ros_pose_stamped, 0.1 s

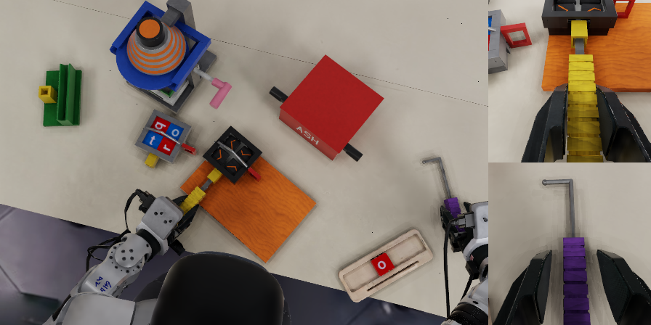R 291 -367 19, 74 29 -60, 37 -93 1, 39. L 199 96 22, 77 -41 -50, -48 -88 -1, 20. Camera 85 -28 911, 23 5 -97, 21 -98 0
right_pose: {position: {x: 0.2911, y: -0.3670, z: 0.0190}, orientation: {x: -0.880, y: -0.168, z: -0.437, w: 0.081}}
right_gripper: {position: 0.0388}
left_pose: {position: {x: 0.1993, y: 0.0959, z: 0.0223}, orientation: {x: 0.837, y: -0.218, z: 0.488, w: 0.119}}
left_gripper: {position: 0.0199}

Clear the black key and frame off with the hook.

right_pose: {position: {x: 0.2909, y: -0.3660, z: 0.0125}, orientation: {x: -0.882, y: -0.169, z: -0.432, w: 0.079}}
right_gripper: {position: 0.0361}
left_pose: {position: {x: 0.1993, y: 0.0959, z: 0.0224}, orientation: {x: 0.837, y: -0.218, z: 0.489, w: 0.119}}
left_gripper: {position: 0.0060}
